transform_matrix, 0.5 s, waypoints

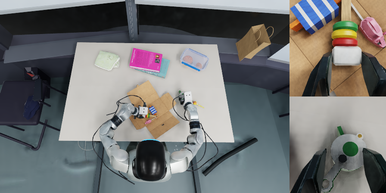R 431 -248 43, 79 15 -59, 18 -98 -1, 43. L 290 34 26, -6 -57 -82, -100 8 1, 34. Camera 57 32 1079, 33 -1 -94, 2 -100 1
right matrix: 0.582 0.175 0.794 0.431 0.095 -0.984 0.148 -0.248 0.807 -0.011 -0.590 0.043; gripper: 0.043
left matrix: -0.058 -0.997 -0.059 0.290 -0.818 0.082 -0.569 0.034 0.572 0.015 -0.820 0.026; gripper: 0.034

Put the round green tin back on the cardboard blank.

right matrix: 0.583 0.180 0.793 0.431 0.097 -0.984 0.152 -0.248 0.807 -0.012 -0.590 0.042; gripper: 0.000
left matrix: -0.050 -0.997 -0.065 0.290 -0.815 0.079 -0.574 0.034 0.577 0.024 -0.816 0.026; gripper: 0.020
